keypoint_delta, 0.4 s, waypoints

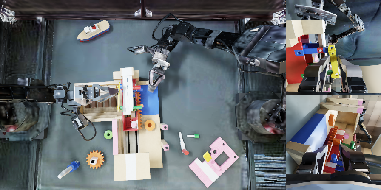R 34 615 105, -39 24 -89, 1 -97 -26, 26. L -87 538 74, 100 -1 2, -1 -100 -4, 15. Camera 699, 0 99 12, 100 0 0

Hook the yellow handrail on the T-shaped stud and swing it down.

R500500500500504501500495499 L498503502500518495499487495
